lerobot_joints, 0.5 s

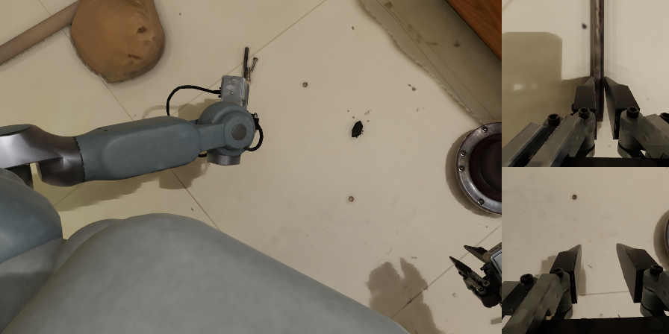R joints -80 -4 -3 112 42 -4 -20, 280 -299 239, 25 46 -85, 89 -46 0, 32. L joints 53 -60 24 -83 -90 13 -57, 371 179 15, 30 9 -95, 37 -93 3, 9. Camera 103 15 1207, 15 8 -99, 45 -89 0
{"right_j1.pos": -80.4, "right_j2.pos": -3.8, "right_j3.pos": -3.0, "right_j4.pos": 112.1, "right_j5.pos": 42.1, "right_j6.pos": -4.4, "right_j7.pos": -20.2, "right_grip.pos": 31, "left_j1.pos": 53.3, "left_j2.pos": -59.7, "left_j3.pos": 23.6, "left_j4.pos": -83.4, "left_j5.pos": -90.3, "left_j6.pos": 12.7, "left_j7.pos": -57.4, "left_grip.pos": 9}

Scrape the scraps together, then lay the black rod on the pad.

{"right_j1.pos": -80.4, "right_j2.pos": -3.8, "right_j3.pos": -3.0, "right_j4.pos": 112.1, "right_j5.pos": 42.1, "right_j6.pos": -4.4, "right_j7.pos": -20.2, "right_grip.pos": 32, "left_j1.pos": 47.2, "left_j2.pos": -60.4, "left_j3.pos": 30.0, "left_j4.pos": -81.5, "left_j5.pos": -86.6, "left_j6.pos": 24.4, "left_j7.pos": -53.6, "left_grip.pos": 0}
